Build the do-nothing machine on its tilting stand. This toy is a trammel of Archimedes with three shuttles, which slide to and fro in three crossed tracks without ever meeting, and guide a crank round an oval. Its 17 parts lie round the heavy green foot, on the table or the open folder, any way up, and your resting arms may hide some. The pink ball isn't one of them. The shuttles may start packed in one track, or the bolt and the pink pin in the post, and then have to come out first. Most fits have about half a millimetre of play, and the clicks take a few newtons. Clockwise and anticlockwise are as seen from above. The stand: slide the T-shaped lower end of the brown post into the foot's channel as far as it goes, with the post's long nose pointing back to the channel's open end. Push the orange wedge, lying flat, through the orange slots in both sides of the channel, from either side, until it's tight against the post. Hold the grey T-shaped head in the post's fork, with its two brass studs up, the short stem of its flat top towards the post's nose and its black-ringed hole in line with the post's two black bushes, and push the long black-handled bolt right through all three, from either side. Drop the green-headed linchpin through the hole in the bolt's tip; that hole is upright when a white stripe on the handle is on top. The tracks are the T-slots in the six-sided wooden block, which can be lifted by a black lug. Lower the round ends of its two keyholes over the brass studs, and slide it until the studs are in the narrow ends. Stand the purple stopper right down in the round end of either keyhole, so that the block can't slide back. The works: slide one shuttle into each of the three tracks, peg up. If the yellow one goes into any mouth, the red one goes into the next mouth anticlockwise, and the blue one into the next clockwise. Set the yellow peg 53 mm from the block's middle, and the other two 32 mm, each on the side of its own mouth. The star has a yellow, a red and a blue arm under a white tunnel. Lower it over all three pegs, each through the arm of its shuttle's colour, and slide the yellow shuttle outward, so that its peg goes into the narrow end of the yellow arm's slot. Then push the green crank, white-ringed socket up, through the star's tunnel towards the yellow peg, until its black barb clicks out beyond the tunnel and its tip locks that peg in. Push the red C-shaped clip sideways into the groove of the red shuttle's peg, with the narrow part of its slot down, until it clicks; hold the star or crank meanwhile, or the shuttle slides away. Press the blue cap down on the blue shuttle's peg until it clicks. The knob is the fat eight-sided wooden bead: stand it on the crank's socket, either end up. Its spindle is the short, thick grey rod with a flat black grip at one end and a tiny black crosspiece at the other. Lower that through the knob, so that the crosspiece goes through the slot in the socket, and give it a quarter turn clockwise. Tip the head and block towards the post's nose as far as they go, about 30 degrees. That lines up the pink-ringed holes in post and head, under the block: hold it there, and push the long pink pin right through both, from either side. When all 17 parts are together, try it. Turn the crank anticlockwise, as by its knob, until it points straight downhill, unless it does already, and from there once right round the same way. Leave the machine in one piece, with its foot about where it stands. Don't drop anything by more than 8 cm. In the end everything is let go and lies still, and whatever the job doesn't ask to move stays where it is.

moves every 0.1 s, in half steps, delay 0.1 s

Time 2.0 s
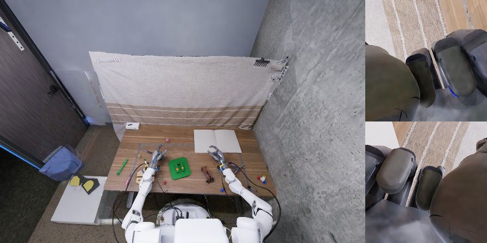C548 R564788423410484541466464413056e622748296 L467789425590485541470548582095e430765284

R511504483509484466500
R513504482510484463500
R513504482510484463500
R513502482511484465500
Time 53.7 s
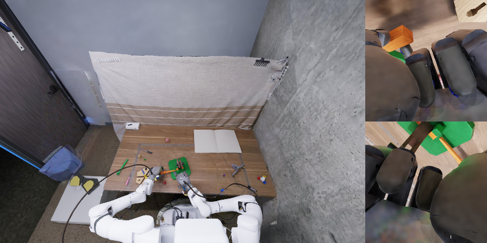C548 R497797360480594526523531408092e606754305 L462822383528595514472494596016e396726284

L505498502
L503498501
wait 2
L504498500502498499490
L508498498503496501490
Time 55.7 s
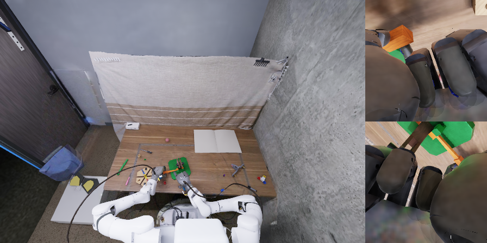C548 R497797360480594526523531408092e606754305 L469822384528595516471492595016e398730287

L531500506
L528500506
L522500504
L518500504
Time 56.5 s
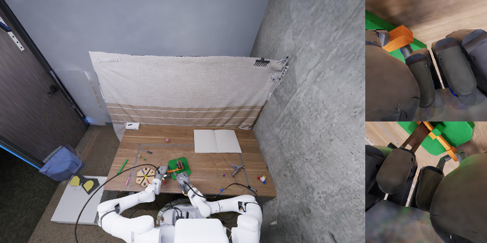C548 R497797360480594526523531408092e606754305 L477822386528595517471492595016e401733290

L514500504
L508500502
hold
hold
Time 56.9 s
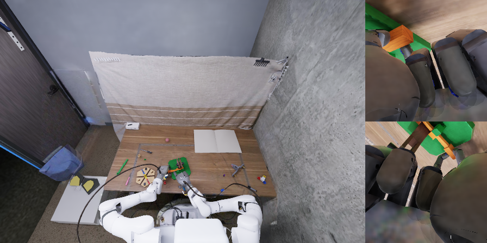C548 R497797360480594526523531408092e606754305 L478822386528595517470492595016e402734291

hold
L511500503
L521500505
L518500504
L514500504
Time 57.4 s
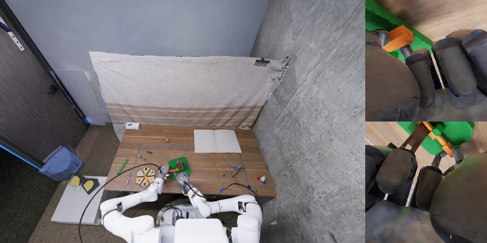C548 R497797360480594526523531408092e606754305 L481822387528595517470492595016e403735293

L514500504
L513500502
L510500502
L507500501
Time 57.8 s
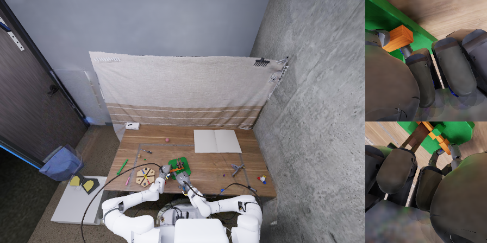C548 R497797360480594526523531408092e606754305 L483822388528595517470492595016e405736294

L507500501
L507500501
L510500502
L510500502
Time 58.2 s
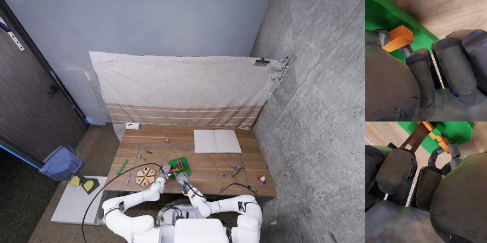C548 R497797360480594526523531408092e606754305 L483822388527595517470492595016e405737294

L513500502
L515498503
L517498502
L500500500500500500490
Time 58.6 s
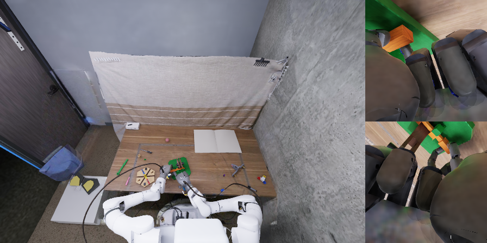C548 R497797360480594526523531408092e606754305 L483822388527595517470492595016e405737294

L500500500
L493502499
L493500499
L492500498
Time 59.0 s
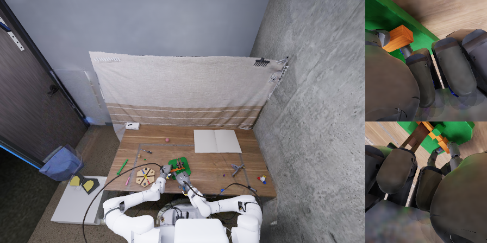C548 R497797360480594526523531408092e606754305 L483822388527595517470491595016e405737294

L495500498
L496502500
L496502500
L497500499
L497500499
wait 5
L503500501
L505500502497500499490
L507500501
L508500502
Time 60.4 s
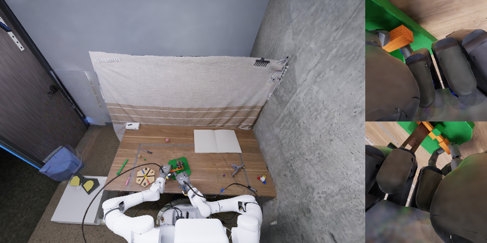C548 R497797360480594526523531408092e606754305 L483822388527595516470492595016e405737294

L510500502497500499490
L510500502
L510498502
L510498502497500499490
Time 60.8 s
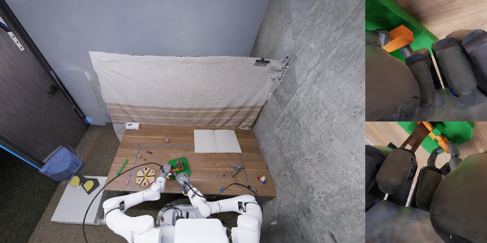C548 R497797360480594526523531408092e606754305 L484822388527595515470493595016e405737295

L511498503
L511498503
L510498502
L508498502
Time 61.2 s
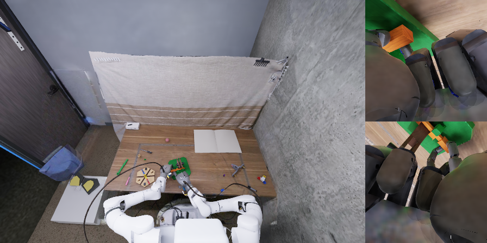C548 R497797360480594526523531408092e606754305 L484822388527595514469494595016e406737296

L508498502
L508498502
L508498502
L508498502
L508498502
L508498502
L508498502
L508498502
L508498502
L508498502
L508498502500502500519
L508498502500502500519
L508498502500502500514
hold
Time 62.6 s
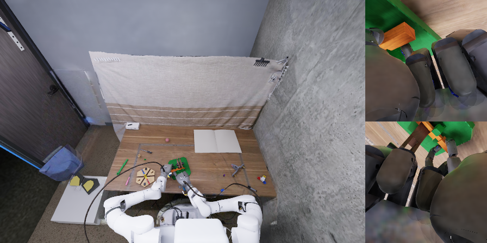C548 R497797360480594526523531408092e606754305 L485822388527595514470495595030e406737296

hold
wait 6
R494472519494494494500 L494480497
R490446537487488489500 L487458493
R485412562492486489500 L476456502500502504526
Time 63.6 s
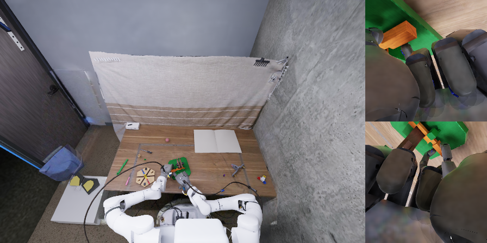C548 R496796360484597517529521407092e606750310 L484819387527595513471495595030e405735296

R486406567494486489500 L473466510500504509526
R485418558495488491500 L474476511502502508514
R485418558495488491500 L464488522502506517500
R486422555492488489500 L448496530501512527500
